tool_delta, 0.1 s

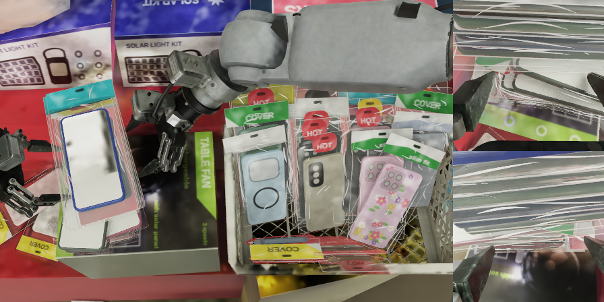R -160 740 322, -67 71 -22, -31 0 95, 88. L -272 741 285, 70 68 24, 32 0 -95, 88. Camera 1123, 0 92 40, 100 0 0

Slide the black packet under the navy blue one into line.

R513500501500500500500 L510501504500501501500
